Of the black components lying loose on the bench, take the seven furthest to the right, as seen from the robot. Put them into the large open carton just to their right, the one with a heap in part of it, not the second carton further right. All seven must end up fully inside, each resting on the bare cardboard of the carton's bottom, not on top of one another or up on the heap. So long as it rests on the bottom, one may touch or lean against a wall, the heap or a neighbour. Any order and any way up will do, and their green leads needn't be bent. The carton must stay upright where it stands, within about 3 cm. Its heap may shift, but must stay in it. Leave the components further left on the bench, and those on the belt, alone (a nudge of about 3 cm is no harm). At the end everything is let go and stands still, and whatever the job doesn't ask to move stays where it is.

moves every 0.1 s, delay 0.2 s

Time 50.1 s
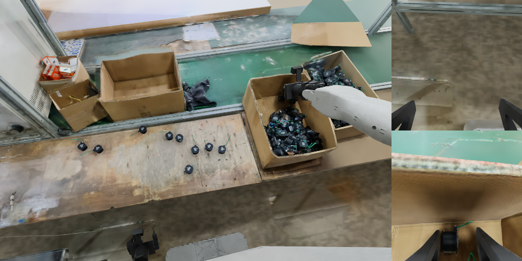C559 R608683419493570571599494516037e640598286 L435764262485572568597500522089e472642161 E488558

R498516500
R500512500
R499509500
R500508501
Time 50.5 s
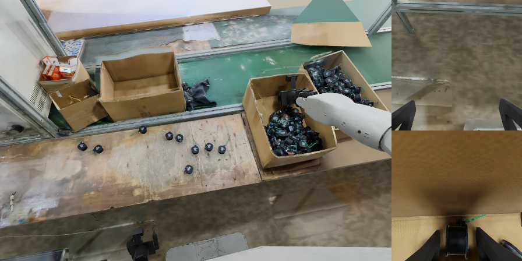C559 R607693418493571570599494516037e635602287 L435764262485572568597500522089e472642161 E488558

R499504500500500500463
R498502499500499500463
R500500500500499500478
R499499500500499500478
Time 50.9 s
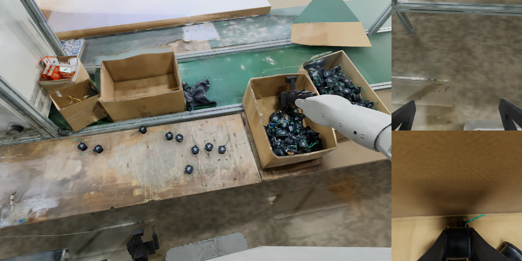C559 R608695418493571570599494516023e633604288 L435764262485572568597500522089e472642161 E488558

R499499500500500499478
R499496499500501499490
R499493499500502500490
R499493498500509500490
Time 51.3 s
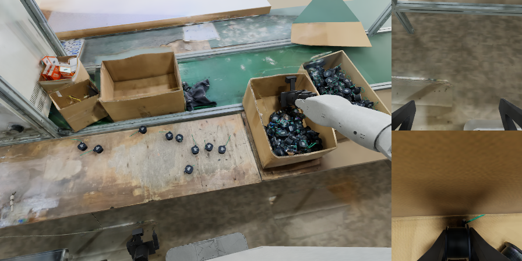C559 R607695418493571570599494516023e633604287 L435764262485572568597500522089e472642161 E488558

R501494497500515500490
R497499495500515500490
R494505494499513501490
R492508495499508501490
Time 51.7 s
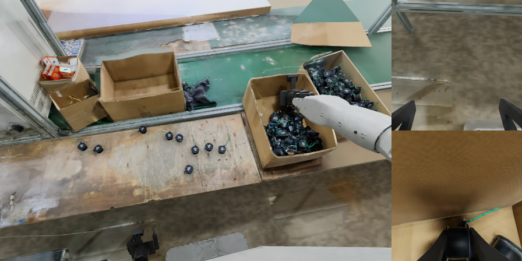C559 R609693418504570571600493501023e633605287 L435764262485572568597500522089e472642161 E488558

R493506497499503501490
R499501500500501501514
R499500500500500501511
R501500500500501500510
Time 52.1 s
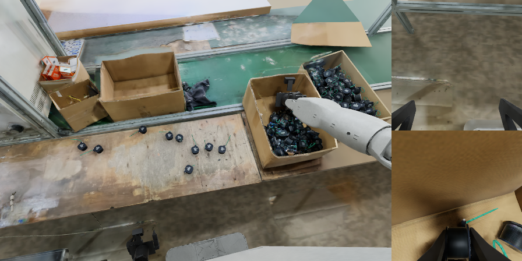C559 R607696416511571570599493491024e631607286 L435764262485572568597500522089e472642161 E488558

hold
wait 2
R500487498
R501476496
R500462494499496501500
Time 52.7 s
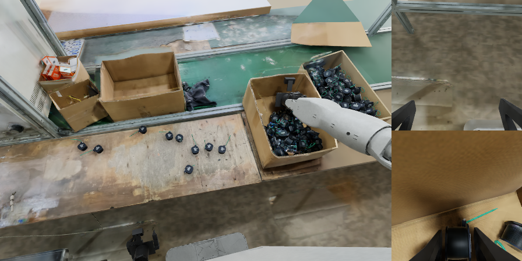C559 R606696416511571570599494491033e632607286 L435764262485572568597500522089e472642161 E488558

R505455491498494500500e534468493
R505457491496489500500e533465495
R504459495495485500500
R501463497494484501500
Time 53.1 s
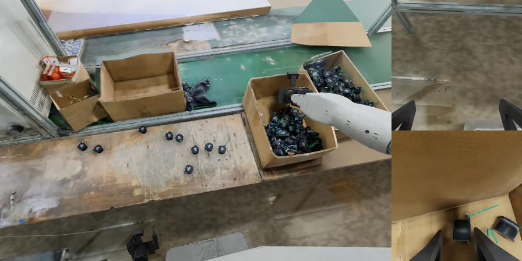C559 R604684412505573568600496498033e640600284 L435764262485572568597500522089e472642161 E488558

R499466497494484500500
R498470496494484499500
R497470496494484499500
R498468497494484499500
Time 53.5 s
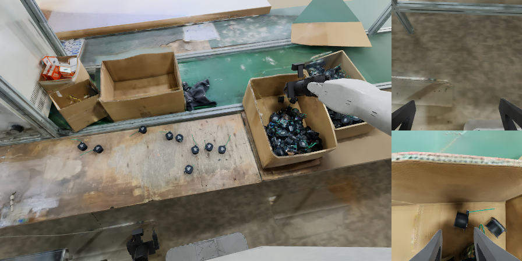C559 R604672410489579560598498521033e648589283 L435764262485572568597500522089e472642161 E488558

R499466499495484498500
R501462499495484497500
R499458499495485498500
R500470502498492499500
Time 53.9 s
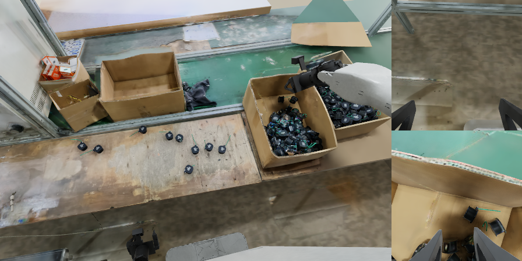C559 R601662407476584548589501545033e651582284 L435764262485572568597500522089e472642161 E488558

R502484504e502488504
R502498500e501493502
hold
R499494502
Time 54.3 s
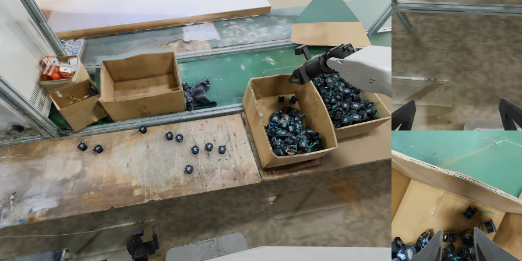C559 R601654406472587542584501554033e653576286 L435764262485572568597500522089e472642161 E488558

R499494502
hold
hold
hold
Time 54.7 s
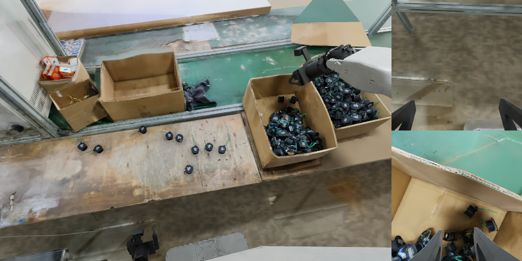C559 R601654406472586542584501554033e653576286 L435764262485572568597500522089e472642161 E488558

hold
hold
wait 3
R491497493500496500529
R482495487500493500529
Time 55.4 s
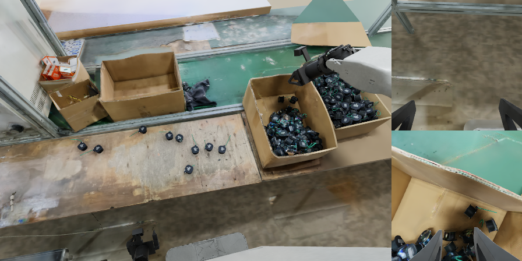C559 R601654406472586542584501554033e653576286 L435764262485572568597500522089e472642161 E488558

R474494481499489499517
R474493480499487499500
R473494479499485499500
R474495479499485499500
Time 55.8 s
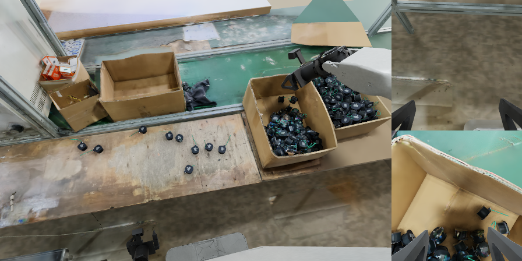C559 R592653400468587538578501563061e654575285 L435764262485572568597500522089e472642161 E488558

R474495480500484498500e501488504
R473495480500483498500e500487506
R472492482500481498500
R471489485501481499500
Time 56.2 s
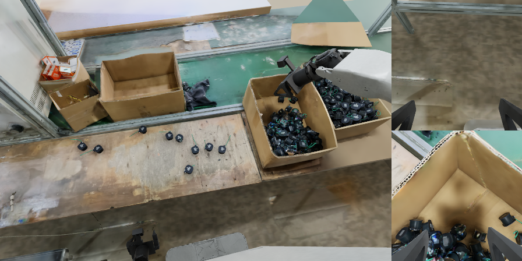C559 R582654390463589527562502579061e654573286 L435764262485572568597500522089e472642161 E488558

R472493484501482499500
R470497480499481498500
R471500479499481498500
R471499481500481498500
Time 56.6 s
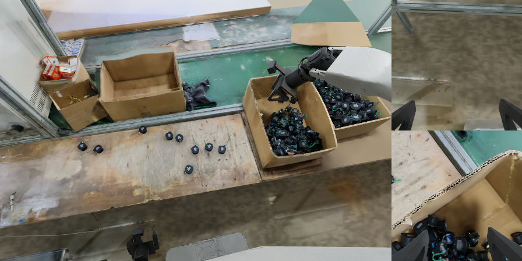C559 R572652382459590517539501592061e653570288 L435764262485572568597500522089e472642161 E488558

R472501482501481498500
R472503483501481498500
R473508482500481499500
R473512481500481498500
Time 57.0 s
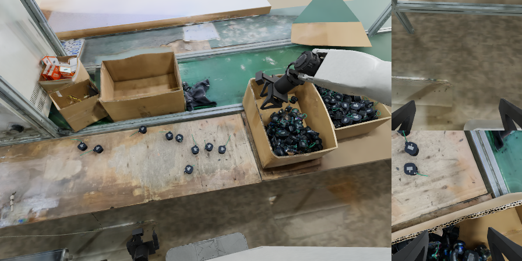C559 R561653374459591505513501599061e650570292 L435764262485572568597500522089e472642161 E488558

R475515482500481498500
R474516483500481498500
R475518484501482498500e483516510
R476520484501482498500e483519508
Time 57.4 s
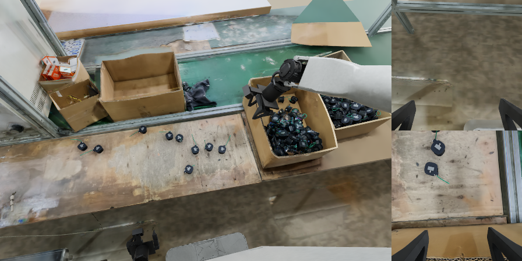C559 R551659365461592494486501599061e645572297 L435764262485572568597500522089e472642161 E488558

R477525480500483499500
R480530477499484497500
R479527479500485498500
R477523483500487499500e481519505
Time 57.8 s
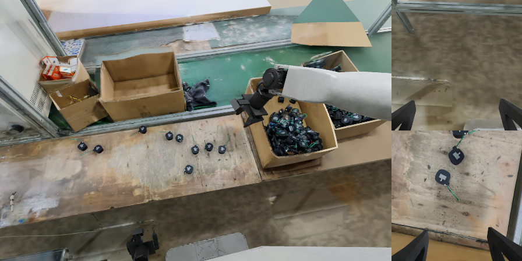C559 R542667359466593486462500592061e638578300 L435764262485572568597500522089e472642161 E488558

R479520485500489499500e483521502
R487517487500493499500
R492517487499496499500
R493514492
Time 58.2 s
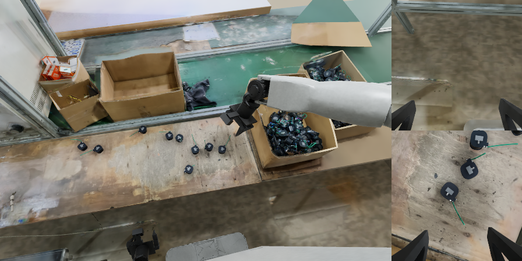C559 R534675353470594482447499585061e632584303 L435764262485572568597500522089e472642161 E488558

R494513494500498499500
R493511494e494512497
R494508494e495512496
R497510493
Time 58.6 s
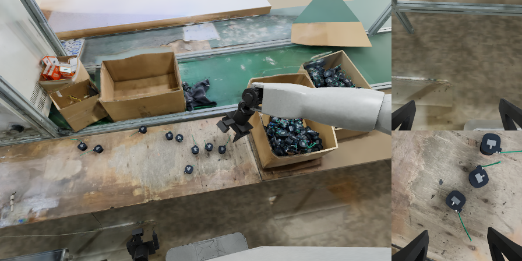C559 R531680350471594481444500583061e629587303 L435764262485572568597500522089e472642161 E488558

R499511493
R498508496500499499500
R497506496
R497505497
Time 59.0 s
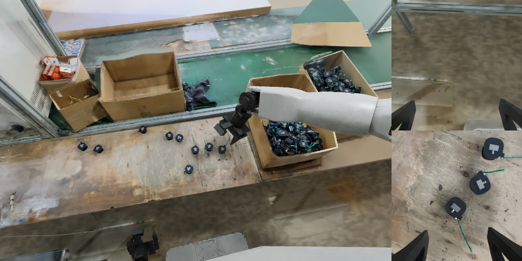C559 R529683348471594480444500583061e628590302 L435764262485572568597500522089e472642161 E488558

R499504498
R501503499
R502502499
R502501500
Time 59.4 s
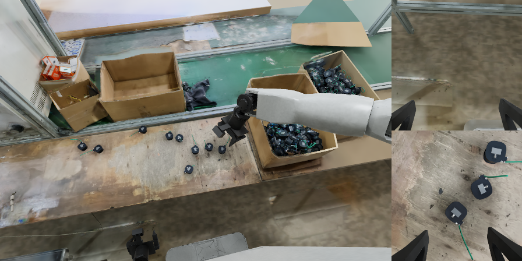C559 R528684347471594480443500582061e627591302 L435764262485572568597500522089e472642161 E488558

hold
R502501500
hold
hold
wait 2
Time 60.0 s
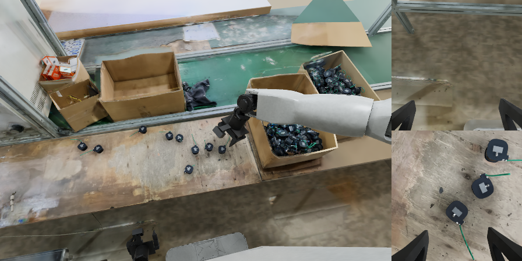C559 R529684347472594480443500582061e627591302 L435764262485572568597500522089e472642161 E488558

hold
R497509498
R494519497
R493529494
R493533492
R496530495
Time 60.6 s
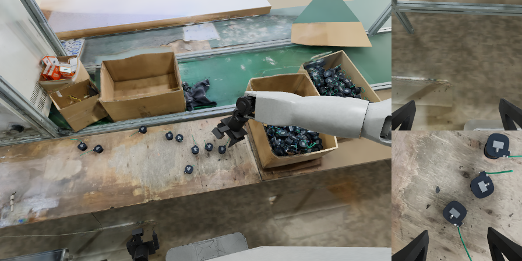C559 R528689348472594481444500583061e625593302 L435764262485572568597500522089e472642161 E488558

R498526498
R498519500
R499515500e492512495
R498510499e494511494
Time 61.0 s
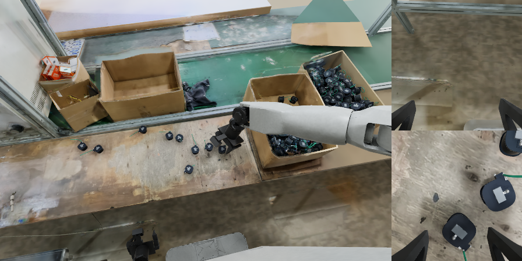C559 R527701346472594480443501582061e620599301 L435764262485572568597500522089e472642161 E488558

R499510496
R500506496499499500460
R499501499500499500460
R499498501500499500460
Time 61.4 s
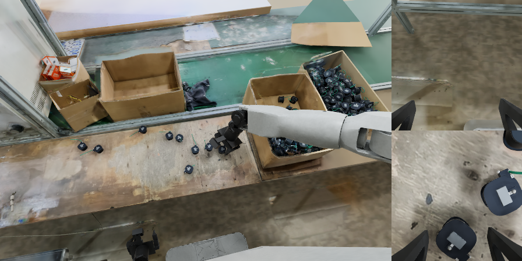C559 R527706346472594481443500582054e618602300 L435764262485572568597500522089e472642161 E488558

R499498501500499500463
R498498501500500501463
R498498500500500501463
R499488500
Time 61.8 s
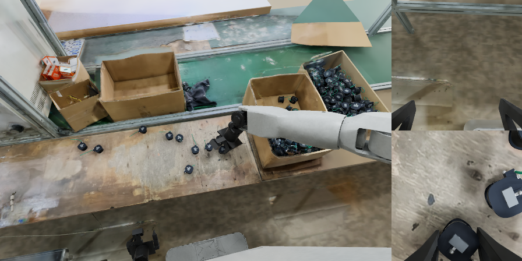C559 R527706346472594480443501582038e618603300 L435764262485572568597500522089e472642161 E488558

R500478500
R500463501
R502452505
R501449507
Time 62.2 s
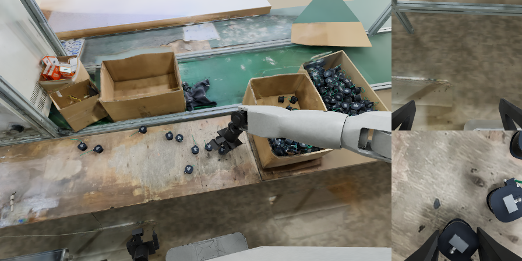C559 R526703344472594479441501581038e620601300 L435764262485572568597500522089e472642161 E488558

R501452506
R502472503
R501489501
R502498501
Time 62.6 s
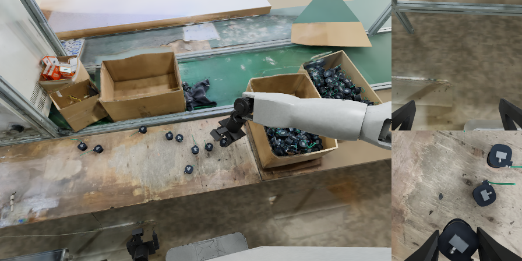C559 R526685346472594480442500581038e625594301 L435764262485572568597500522089e472642161 E488558

hold
hold
hold
hold
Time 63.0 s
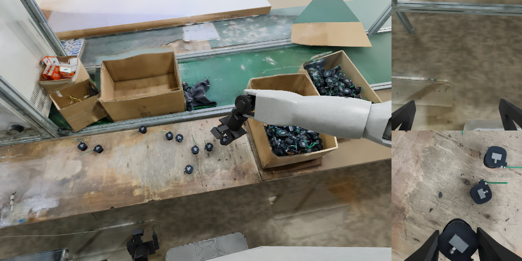C559 R526684346472594480442500581038e627593301 L435764262485572568597500522089e472642161 E488558

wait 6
R499498500
hold
R506490506501501500490
R513482513
R523470523503504500490
R528459532506506501490
R532454535507507501490
R533456534506507500490
